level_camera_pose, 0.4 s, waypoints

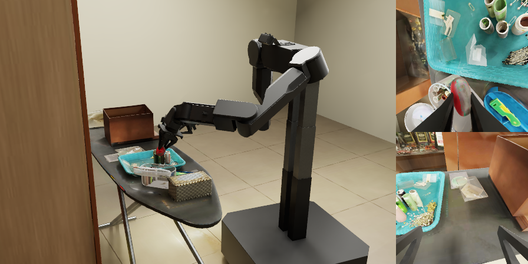R -113 716 2008, -88 36 -30, -32 2 95, 99. L -153 696 1711, -45 89 0, 82 41 40, 20. Camera 823, 0 34 94, 100 0 0
R472679752412536470468502595099 L462674678455589500582541540020

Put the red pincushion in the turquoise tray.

L463679690452587501572539558016
